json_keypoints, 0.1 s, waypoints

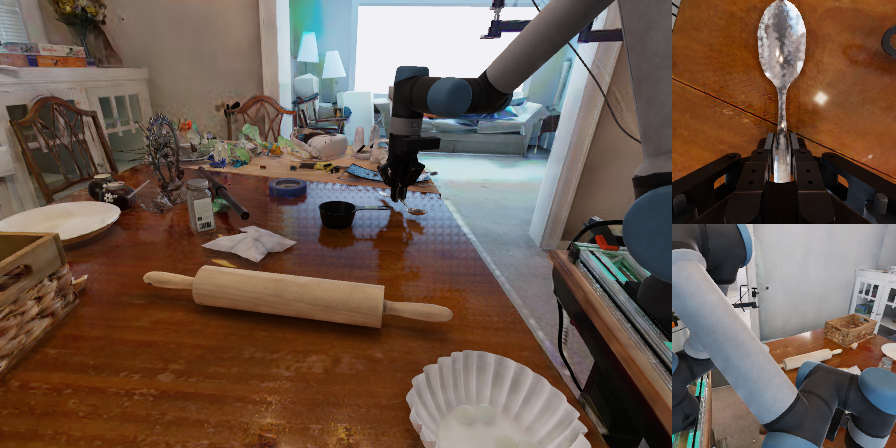R 469 -352 36, 1 -1 -100, 81 59 0, 13. Camera 438 539 329, 20 -89 -40, -97 -23 3
{"arm": {"points": [468.7, -351.1, 155.6, 456.1, -361.5, 35.6, 482.4, -342.3, 35.6]}}

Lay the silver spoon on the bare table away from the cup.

{"arm": {"points": [467.8, -350.9, 151.8, 459.8, -357.2, 31.8, 475.9, -345.4, 31.7]}}
